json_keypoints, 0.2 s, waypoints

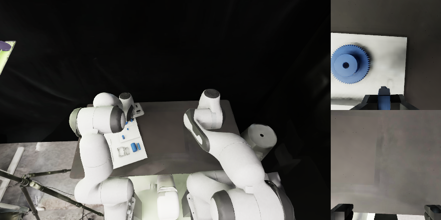R 331 -251 311, 1 -1 -100, 2 -100 1, 78. L 541 199 61, 0 1 -100, 34 -94 -1, 12. Camera -178 -7 1208, 57 -4 -82, -6 -100 1
{"right": {"points": [329.5, -249.8, 430.9, 329.7, -201.6, 310.6, 331.5, -299.5, 311.2]}, "left": {"points": [541.9, 197.6, 180.7, 546.8, 183.7, 60.6, 535.9, 213.6, 60.9]}}

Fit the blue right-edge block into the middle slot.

{"left": {"points": [485.7, 262.0, 196.3, 489.5, 249.8, 76.3, 481.0, 274.9, 76.4]}}
